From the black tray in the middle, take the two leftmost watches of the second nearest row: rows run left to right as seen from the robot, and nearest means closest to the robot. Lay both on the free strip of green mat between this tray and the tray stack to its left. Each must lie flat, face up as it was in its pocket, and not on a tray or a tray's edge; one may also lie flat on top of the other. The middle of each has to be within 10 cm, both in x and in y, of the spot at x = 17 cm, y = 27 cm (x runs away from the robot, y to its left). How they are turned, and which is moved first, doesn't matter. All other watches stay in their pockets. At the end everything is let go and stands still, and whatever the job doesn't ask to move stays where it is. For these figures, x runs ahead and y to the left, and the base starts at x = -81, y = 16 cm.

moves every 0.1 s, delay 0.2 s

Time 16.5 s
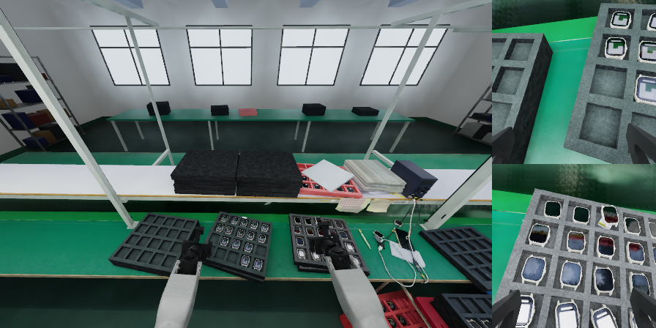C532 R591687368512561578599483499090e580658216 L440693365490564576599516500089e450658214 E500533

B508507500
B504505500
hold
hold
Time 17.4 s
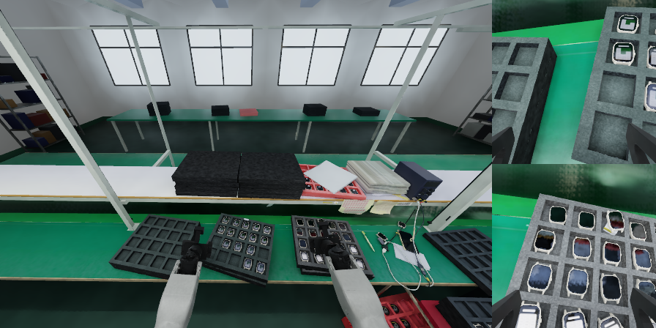C532 R591689367511564576599484499076e579658219 L440693365490564576599516500089e450658214 E500533

R489513518487502512489
R489514517485503512500
R490515517485503511500
R496517515482503507500e592468547
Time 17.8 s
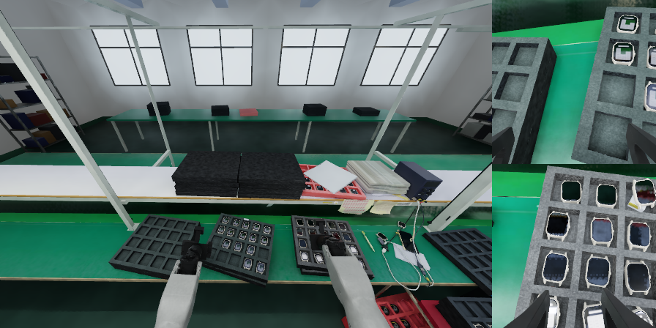C532 R585697372500578562600502497043e580656230 L440693365490564576599516500089e450658214 E500533

R506521514478504506500e593459558
R507527513473505504500e584452570
R506530514470506504500e570447579
R510532511469507501500e558443583
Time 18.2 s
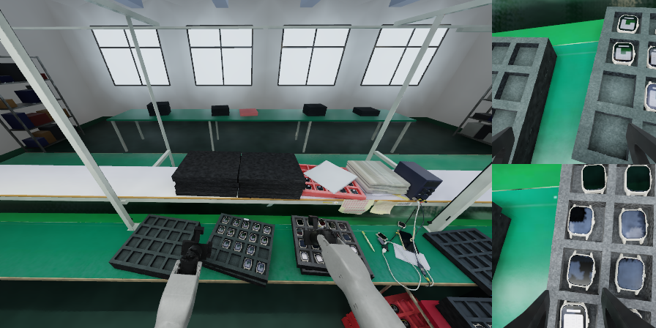C532 R579701377493585551599510496043e595651241 L440693365490564576599516500089e450658214 E500533

R516530510469507498500e546443582
R520526509472507496500e535445576
R524522508474507494500e526447572
R525518507476507493500e518450566
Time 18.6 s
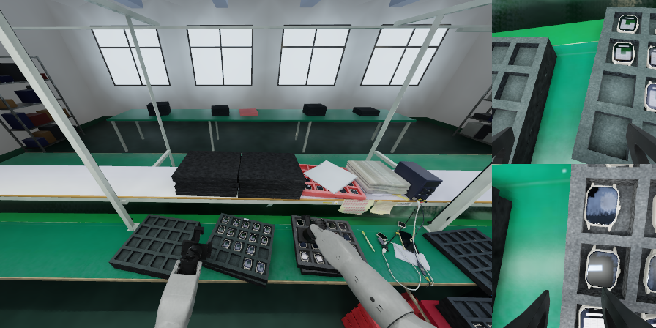C532 R574709378491594532599512493043e605642257 L440693365490564576599516500089e450658214 E500533

R525514507479507493500e511454560
R523509508482506493500e505457555
R521503509487505494500e504464544
R518500510492504495500e504471532
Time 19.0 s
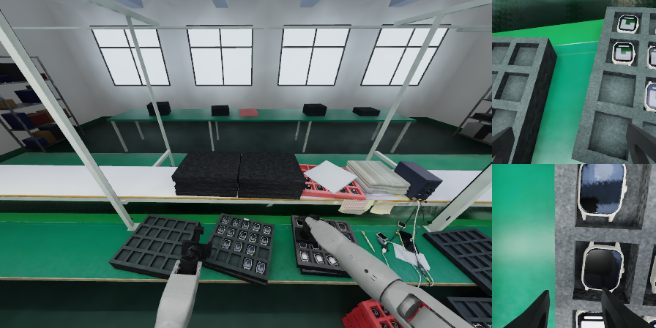C532 R576716378496599513599506489043e609632271 L440693365490564576599516500089e450658214 E500533

R514499510497503497500e504478522
R509497509
R504497505
R501500499
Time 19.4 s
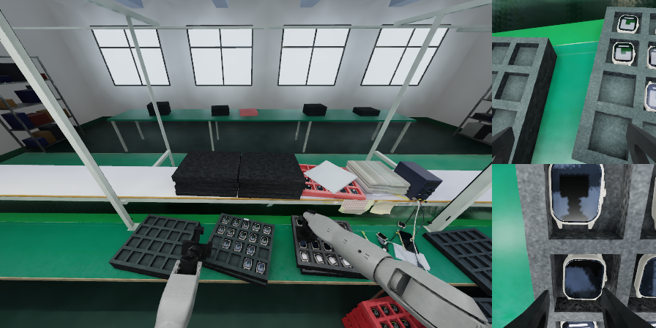C532 R580717381500600507599501486043e610625280 L440693365490564576599516500089e450658214 E500533

R500501498
hold
hold
R502502497
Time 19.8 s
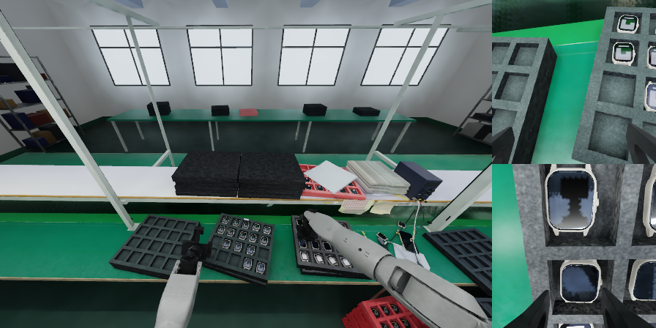C532 R580717381501600507599500485043e610624281 L440693365490564576599516500089e450658214 E500533

R504504495
R504503495
R504503497e509487506
R502503500e508485509
R503497506
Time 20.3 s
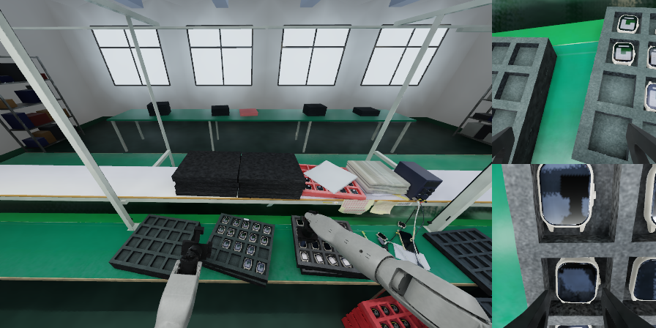C532 R580721378500600506599501485043e611624281 L440693365490564576599516500089e450658214 E500533

R502493511
R500499505
R501503501e502490507
R500502500e503490507
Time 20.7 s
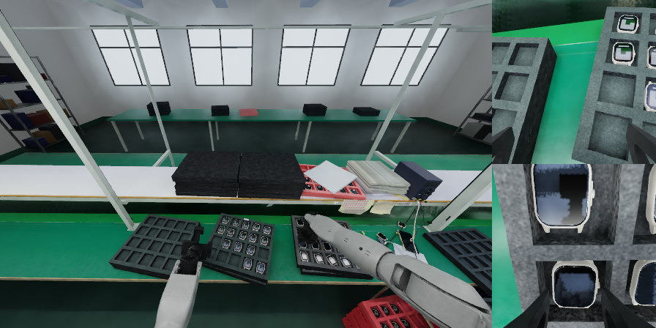C532 R581720380500600506599501485043e612621283 L440693365490564576599516500089e450658214 E500533

R501496503
R501491508
R501494505
R501497502
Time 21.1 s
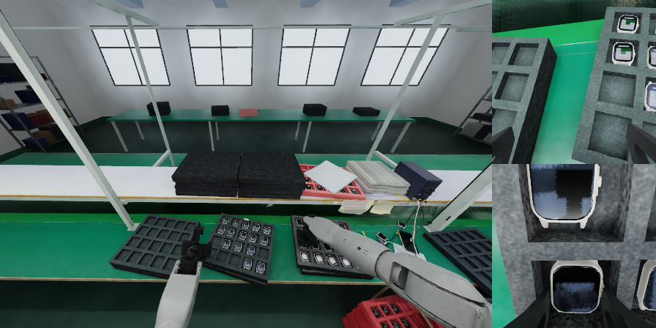C532 R581722379501600506599500486043e612620284 L440693365490564576599516500089e450658214 E500533

R501497501
R501498500
hold
hold
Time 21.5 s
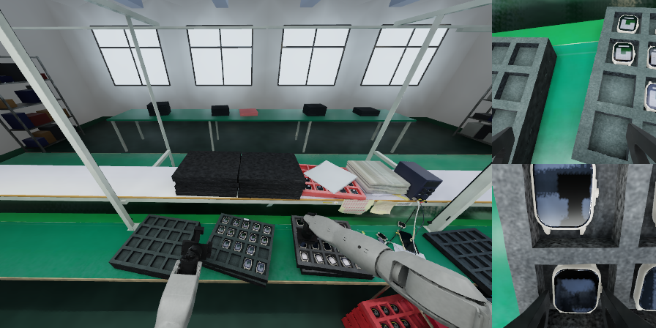C532 R581722379501600506599500485043e612619284 L440693365490564576599516500089e450658214 E500533

R499498501
R499498501
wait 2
R498499500
R496499501
R496499501
R496499501e501491507
R498500501e502489508
R499499503
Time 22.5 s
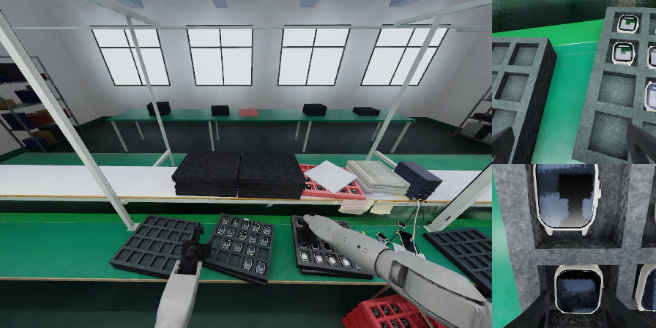C532 R581723379501600506599500485043e612619285 L440693365490564576599516500089e450658214 E500533

R500500504
R501504501
R500503500
Re500495503
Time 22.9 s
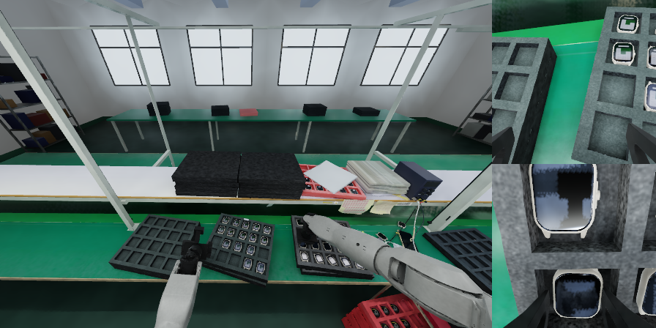C532 R581723380500600506599501484043e612617287 L440693365490564576599516500089e450658214 E500533

Re501494503
hold
hold
hold
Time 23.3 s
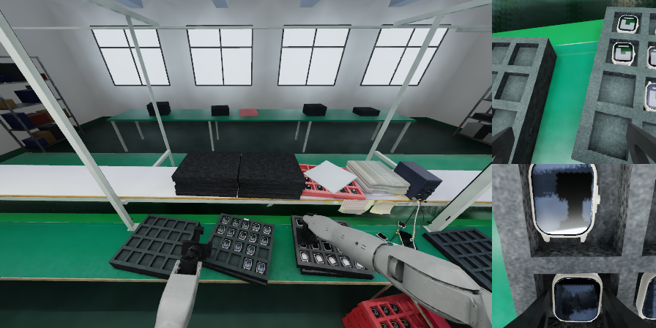C532 R581723380501600507599500485043e612616287 L440693365490564576599516500089e450658214 E500533

R500500499500500500486
R500500499500500500486
R500500499500500500490
R500500499500500500491
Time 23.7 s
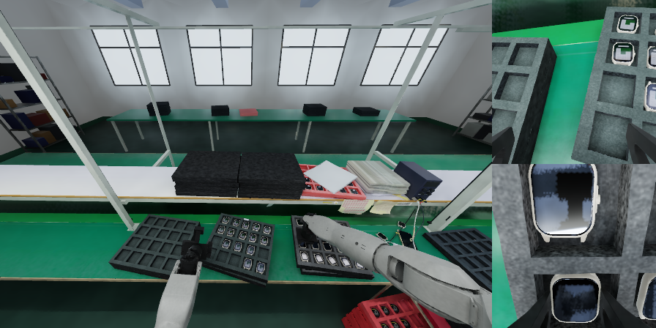C532 R581724380500600507599501485038e612616288 L440693365490564576599516500089e450658214 E500533

R501497499500500500491e504491505
R502495500e505489505
R503492502
R503490502
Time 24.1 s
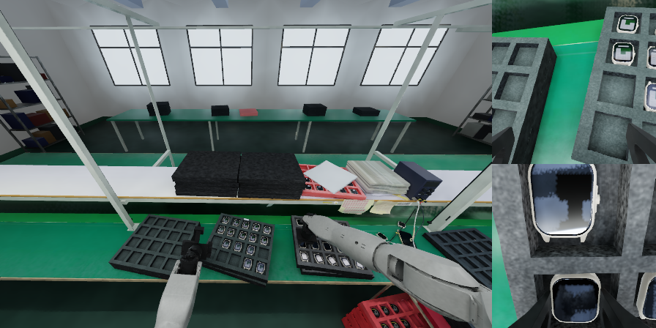C532 R581723380500600507599501485038e613615288 L440693365490564576599516500089e450658214 E500533

R502487502
R502486501
R503482502
R503480503
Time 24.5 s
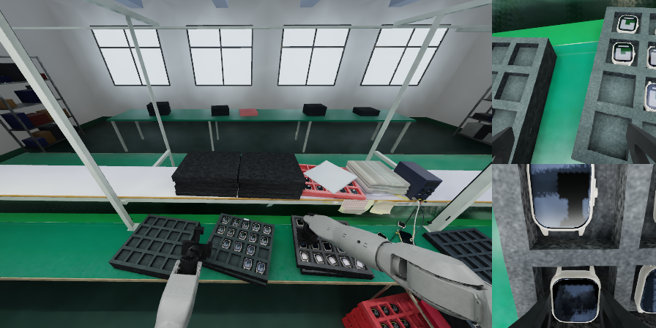C532 R581722379500600506599501485038e615613288 L440693365490564576599516500089e450658214 E500533

R501479503
R500478504
R499484503
R500491503
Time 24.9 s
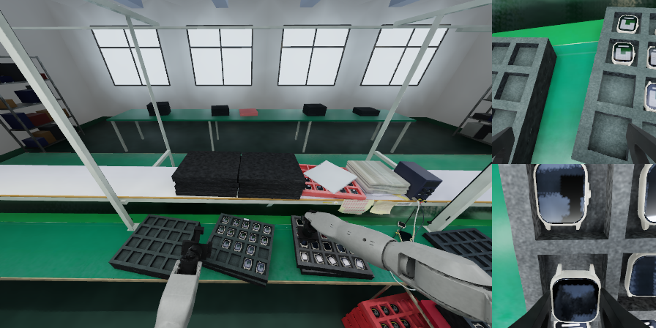C532 R581716379500600506599500485038e618612288 L440693365490564576599516500089e450658214 E500533

R502495502
R502496502e502494503
R502496502
R502494503
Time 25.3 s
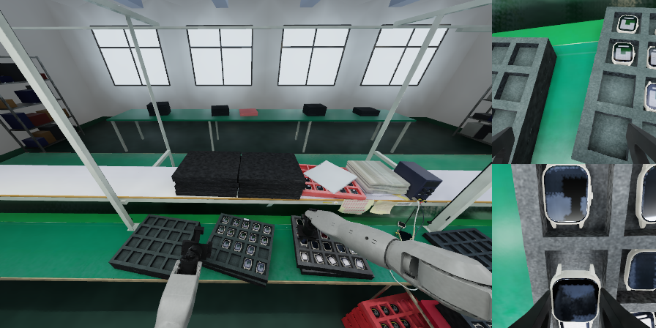C532 R581715379500600506599501485038e619611288 L440693365490564576599516500089e450658214 E500533

R501494503
R501497501
hold
hold
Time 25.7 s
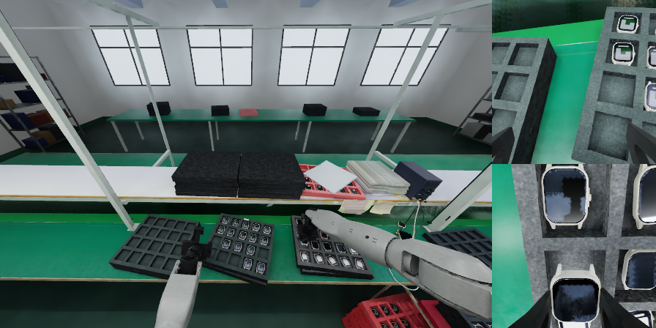C532 R581714380500600506599501485038e619610288 L440693365490564576599516500089e450658214 E500533

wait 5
R490498501
R480498502
R467497504
R457496505
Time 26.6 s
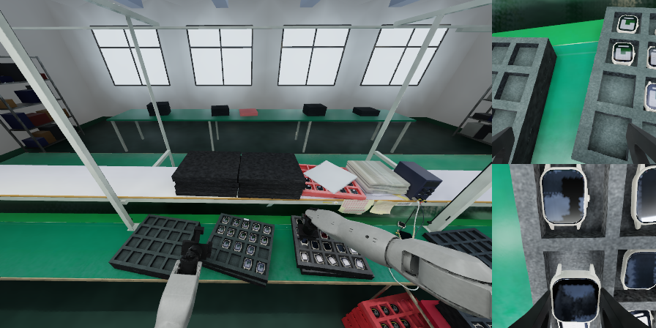C532 R580714380501600506599500484038e617610289 L440693365490564576599516500089e450658214 E500533

R464496505
R466499506
R468503506
R475504505
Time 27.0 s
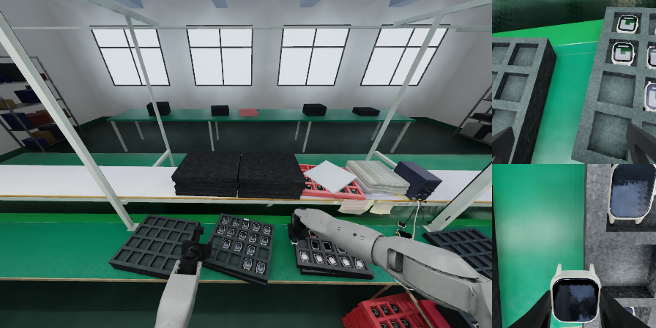C532 R564713381500600506599501486038e610612292 L440693365490564576599516500089e450658214 E500533

R474515503
R479526502
R487525501
R493527496e475514497
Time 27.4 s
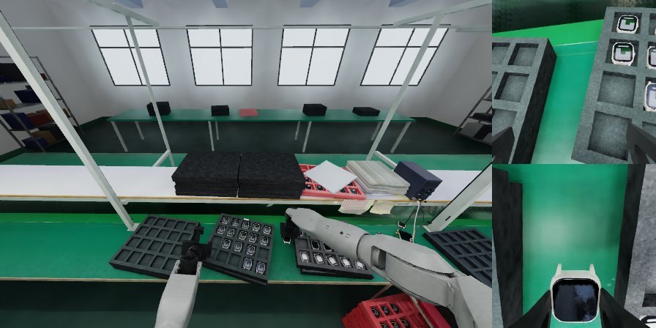C532 R556718385499600507599502484038e601615294 L440693365490564576599516500089e450658214 E500533

R498526498e477513497
R504525498
R502516497
R501512498
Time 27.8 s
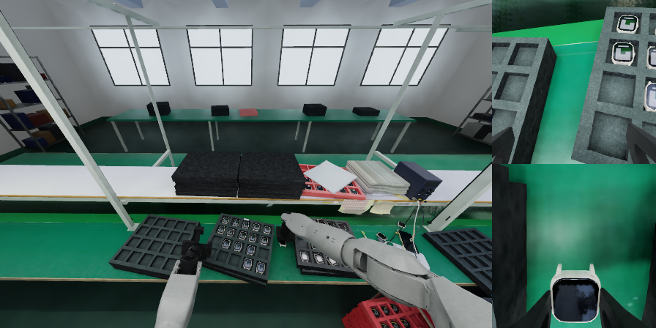C532 R554728384499600507599502484038e592619294 L440693365490564576599516500089e450658214 E500533

R500511499
R501511500
R501509499
R501505499
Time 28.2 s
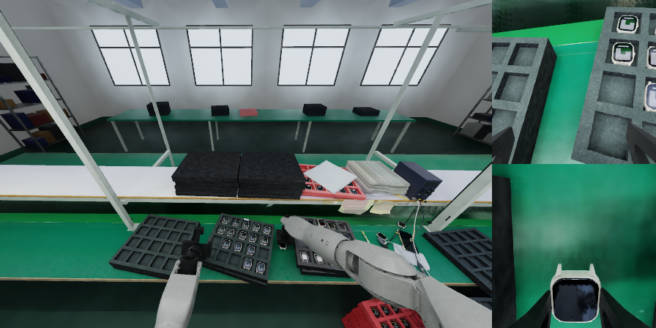C532 R554732384499600507599502484038e588620294 L440693365490564576599516500089e450658214 E500533

R501506498
R502507499
R503507498
R501506498
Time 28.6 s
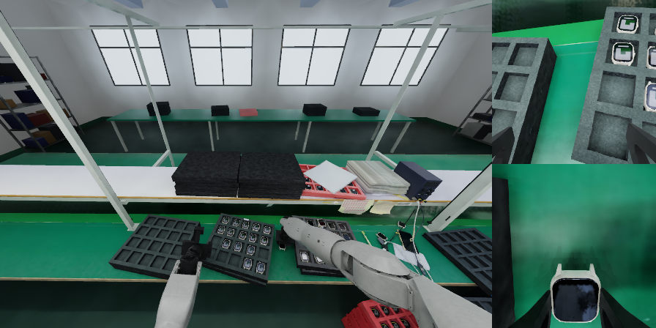C532 R554734384499600507599502484038e585621295 L440693365490564576599516500089e450658214 E500533

R500505498
R502503498500499499520
R501502498500499499520
R502501498500499499515
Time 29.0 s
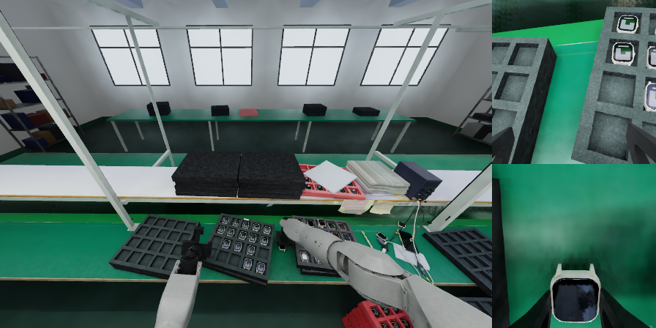C532 R553736384499600507599502484042e582621295 L440693365490564576599516500089e450658214 E500533

R502501499
R503501499
R503501498
R501500498
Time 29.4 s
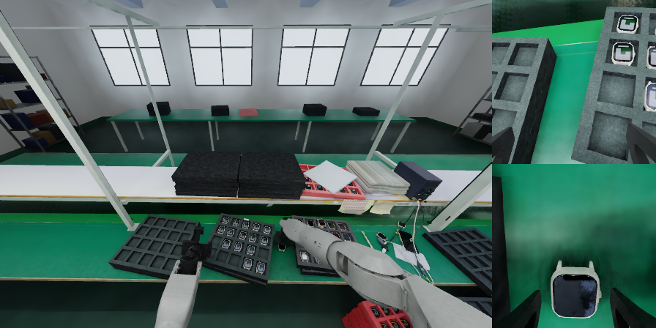C532 R554736384499600507599502484057e582622295 L440693365490564576599516500089e450658214 E500533

hold
hold
hold
hold
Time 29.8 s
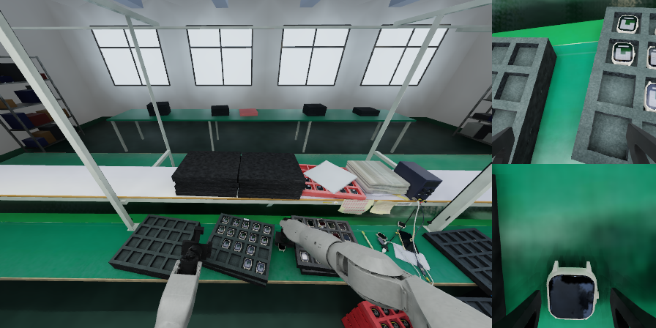C532 R554737384500600507599501484057e582622294 L440693365490564576599516500089e450658214 E500533

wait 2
R500497500
R500495500
R501491500
R502488501
R502482501
R501477500
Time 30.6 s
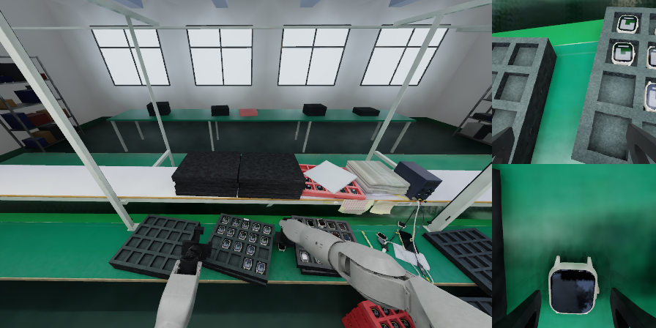C532 R554735383501600507599500486057e586621294 L440693365490564576599516500089e450658214 E500533

R500466502500501501487
R502459503500501501487
R511454502500501501493
R522453501500501500500
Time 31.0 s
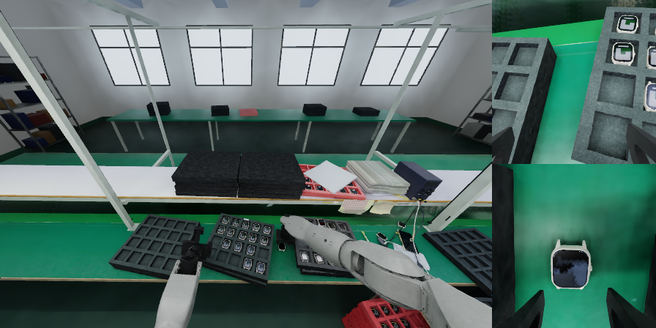C532 R554725382502600506599499486042e596618294 L440693365490564576599516500089e450658214 E500533

R535468498
R541483497500501499500
R538492496
R536497493499501499500
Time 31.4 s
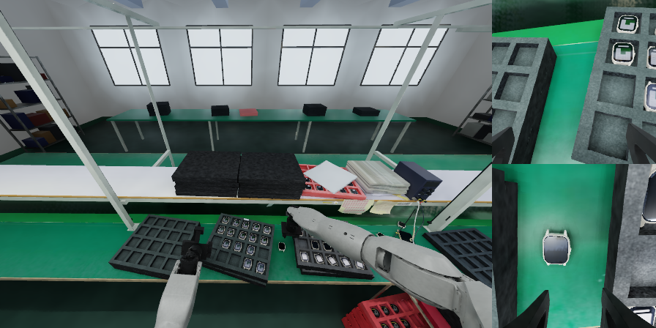C532 R564711383503600507599498486043e609613292 L440693365490564576599516500089e450658214 E500533

R534498494
R533498495500500499500
R537498495
R539499495499500498500
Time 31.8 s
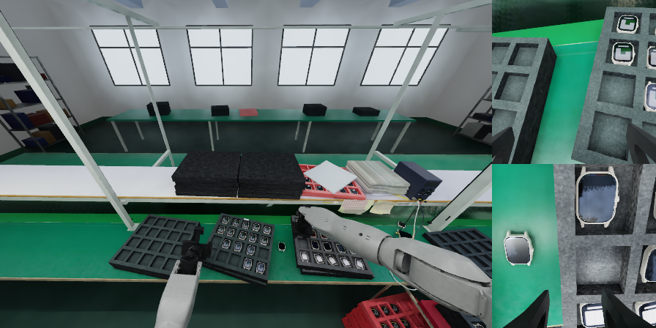C532 R577710381504600506599497485043e617611289 L440693365490564576599516500089e450658214 E500533

R536499495
R531502496500500498500
R524504497
R520505497e506491501
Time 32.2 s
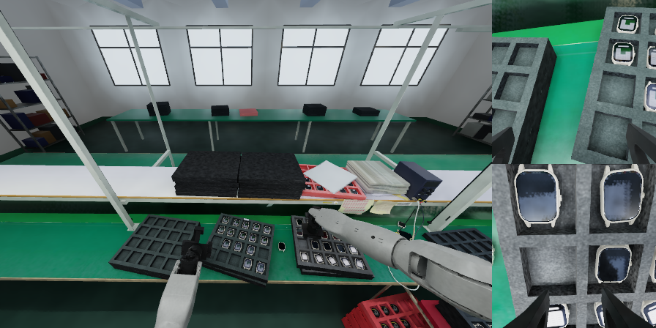C532 R590711379506600506599495486043e623609287 L440693365490564576599516500089e450658214 E500533

R515504498499501499500e504490503
R512503501
R505500506
R502503503
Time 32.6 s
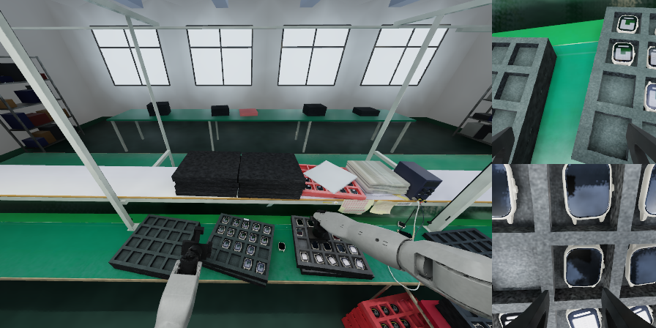C532 R597715377509600505599492487043e624607286 L440693365490564576599516500089e450658214 E500533

R500505500
R500503500
R501505499
R501506500
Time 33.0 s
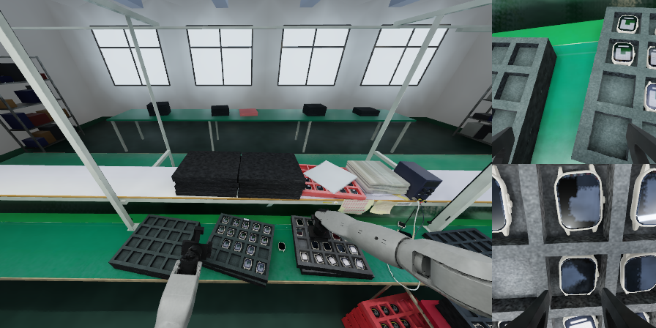C532 R597715379507600505599494486043e624607287 L440693365490564576599516500089e450658214 E500533

R500506499
R499503499
hold
hold
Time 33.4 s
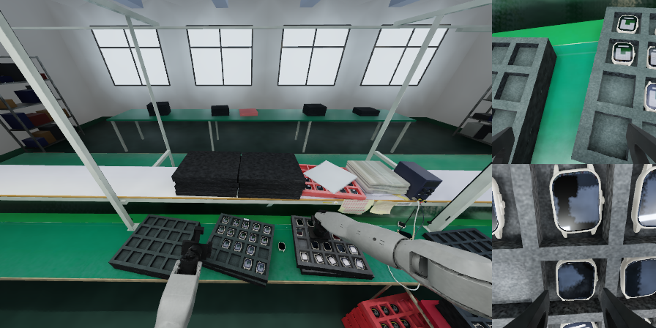C532 R598717378507600505599493486043e623608287 L440693365490564576599516500089e450658214 E500533

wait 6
R501501499
R501503499
R501505498
R500505499
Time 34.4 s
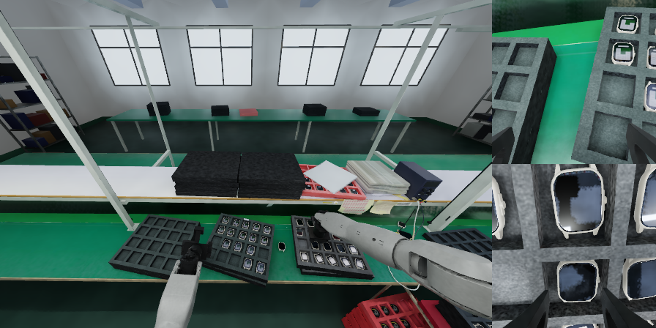C532 R598718379507600505599494485043e622608287 L440693365490564576599516500089e450658214 E500533

R500504500
R499504500
R500504500
R500504499
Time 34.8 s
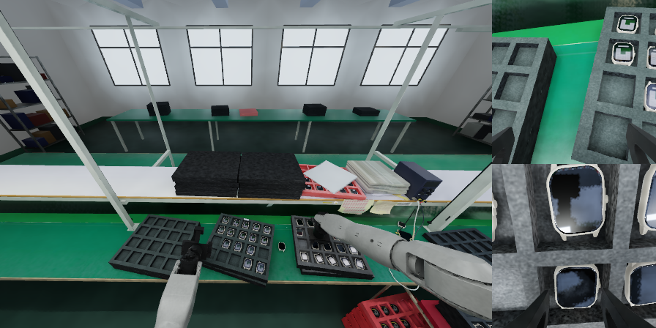C532 R598720378507600505599494485043e621609287 L440693365490564576599516500089e450658214 E500533

R500502499
hold
hold
hold
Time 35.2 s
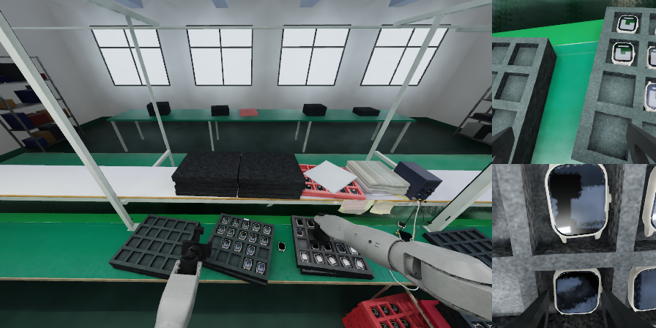C532 R598722378507600505599494485043e620610287 L440693365490564576599516500089e450658214 E500533

R501499501
R503500501
R503500501
R502500500
R501501499
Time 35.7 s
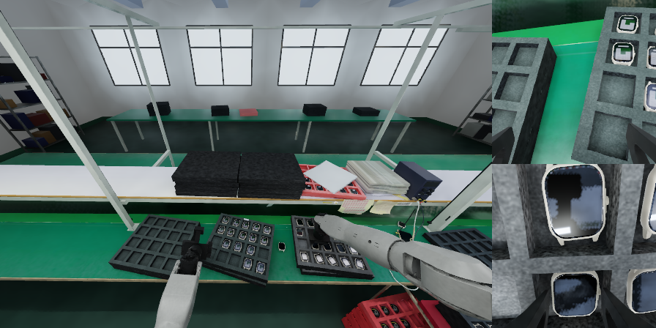C532 R599722378507600505599494485043e620610287 L440693365490564576599516500089e450658214 E500533

R500502500
R500505499
R499506499
R500504498
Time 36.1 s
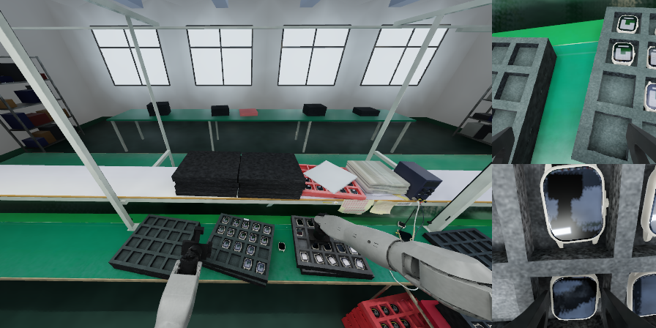C532 R599723379507600505599494485043e619610287 L440693365490564576599516500089e450658214 E500533

hold
hold
hold
hold
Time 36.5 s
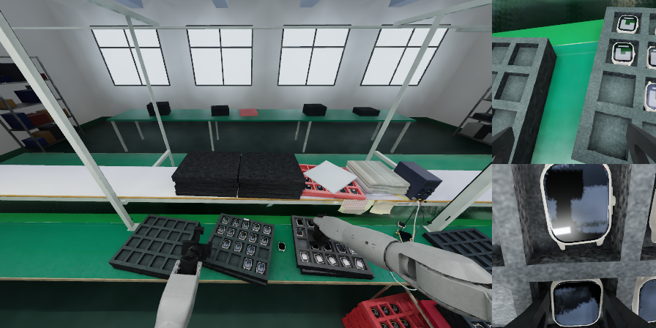C532 R598724378507600505599494486043e618611288 L440693365490564576599516500089e450658214 E500533

R501499500500500500485
R500499501500500500485
R500499500500500500490
R500499500500500500491
R500497501501500500491
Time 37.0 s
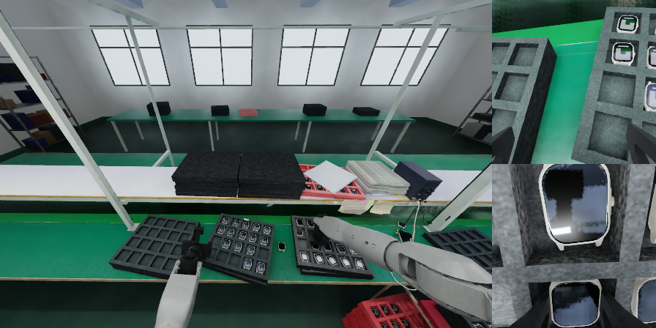C532 R598725378507600505599494486038e618611288 L440693365490564576599516500089e450658214 E500533

R499495501
R500492501
R500490500
R501488500
R501486501
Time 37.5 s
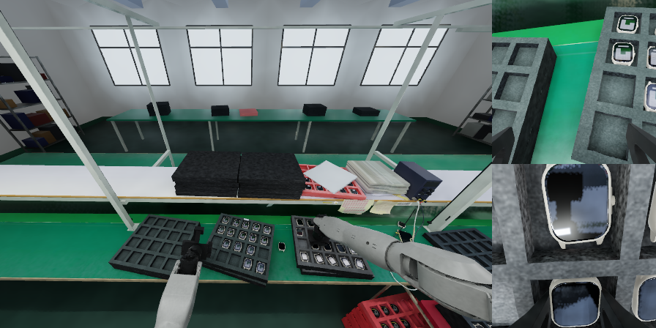C532 R598724378508600506599493486038e620611287 L440693365490564576599516500089e450658214 E500533

R499482502
R499480502
R497480502
R496480501
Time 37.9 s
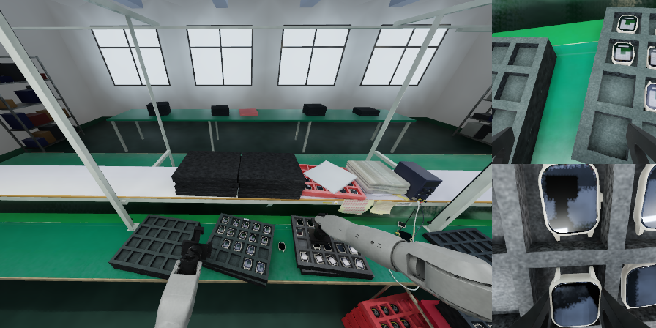C532 R599719378509599506599492486038e623609286 L440693365490564576599516500089e450658214 E500533

R496486501
R497492501
R498496501
R498497500
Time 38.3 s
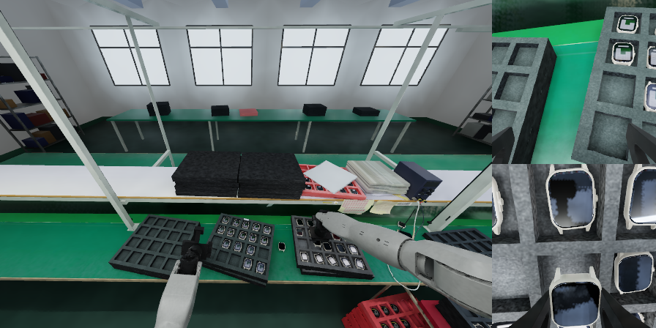C532 R599715378508599506599492486038e625607286 L440693365490564576599516500089e450658214 E500533

R497497500
R498497501
R499497501
R499498500
R499498500
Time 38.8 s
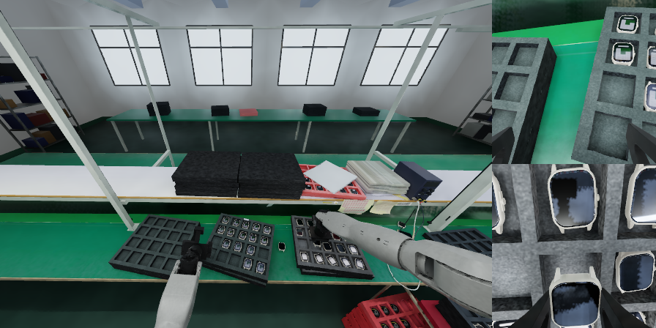C532 R598715378507600506599493486038e625607286 L440693365490564576599516500089e450658214 E500533

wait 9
R491498498
R481498495
R468498492
R461499490
R466501490
R465501490
